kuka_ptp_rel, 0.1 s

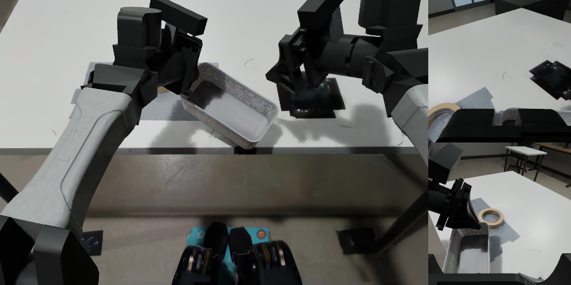R joints 9 116 121 -32 -37 -24, 534 -78 183, 61 71 -36, 78 -61 11, 50. L joints -12 125 121 -24 18 13, 586 77 116, 75 -48 -45, -57 -82 -6, 2. Camera 71 31 611, 58 1 -81, 0 -100 -1

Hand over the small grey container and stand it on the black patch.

R: PTP_REL {A1 0.04, A2 0.06, A3 0.28, A4 -0.42, A5 0.07, A6 -0.24}
R: GRIP(50.2)
L: PTP_REL {A1 0.05, A2 0.16, A3 0.30, A4 -0.23, A5 0.16, A6 0.00}
L: GRIP(0.0)
